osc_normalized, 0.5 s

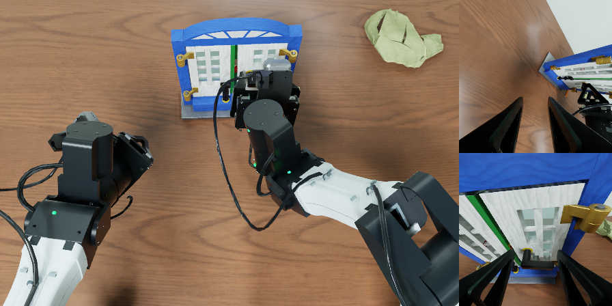R 449 -19 150, 95 7 -29, 4 -99 -10, 63. L 308 194 163, 67 -17 -73, 46 -67 58, 36. Camera 34 36 901, 34 0 -94, 0 -100 0

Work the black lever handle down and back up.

[-0.002, -0.002, -0.001, -0.003, 0.001, -0.001, -0.40, 0.000, 0.000, 0.000, 0.000, 0.000, 0.000, 0.20]
